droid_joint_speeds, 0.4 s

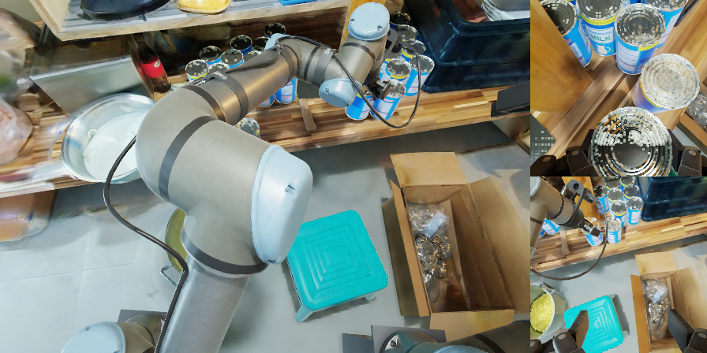R joints -73 -55 -112 -78 84 16, 376 -359 415, 45 1 -89, -2 -100 -2, 87. L joints -117 -137 -65 -46 86 12, 701 -238 117, 31 -27 -91, -65 -76 0, 75. Camera 80 -4 763, 45 6 -89, 6 -100 -4

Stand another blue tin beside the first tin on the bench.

[0.00, 0.00, 0.00, 0.00, 0.00, 0.00, 0.00, -0.02, -0.09, 0.04, 0.04, 0.01, 0.00, 0.40]
